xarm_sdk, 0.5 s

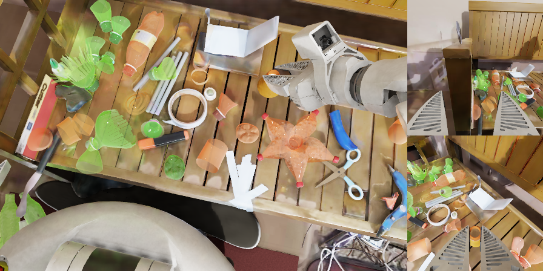R 642 -223 145, 37 44 -82, 77 -63 1, 23. L 341 264 206, 94 1 -35, 1 -100 0, 119. Camera 293 -155 809, 28 6 -96, 22 -98 0
right.set_servo_cartesian([642.1, -222.9, 144.5, 179.5, -35.2, 51.0])
right.set_gripper_position(165)
left.set_servo_cartesian([341.2, 264.4, 205.6, 179.9, -69.5, 0.7])
left.set_gripper_position(841)

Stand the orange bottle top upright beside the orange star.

right.set_servo_cartesian([651.1, -270.7, 109.9, 179.8, -35.2, 50.7])
right.set_gripper_position(137)
